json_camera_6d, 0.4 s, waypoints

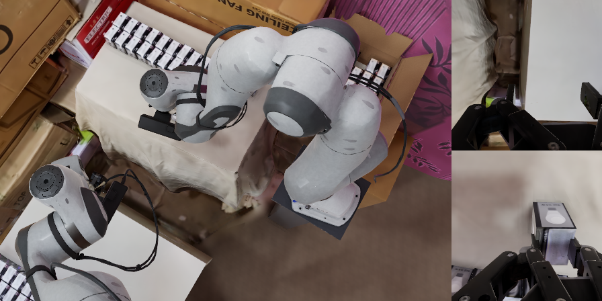R -143 -128 1356, 6 7 100, -95 -32 8, 32. L -347 141 1183, -1 24 97, -44 87 -22, 73. Camera 1362, 0 -21 -98
{"right": {"position": [-0.143, -0.128, 1.356], "rotation": [-0.321, 0.946, -0.052, -0.945, -0.317, 0.079], "gripper": 0.032}, "left": {"position": [-0.347, 0.141, 1.183], "rotation": [0.899, 0.428, -0.096, -0.438, 0.871, -0.223], "gripper": 0.073}}

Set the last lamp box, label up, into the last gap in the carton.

{"right": {"position": [-0.143, -0.145, 1.278], "rotation": [-0.321, 0.946, -0.050, -0.945, -0.317, 0.079], "gripper": 0.033}, "left": {"position": [-0.346, 0.141, 1.183], "rotation": [0.899, 0.428, -0.095, -0.438, 0.871, -0.221], "gripper": 0.072}}
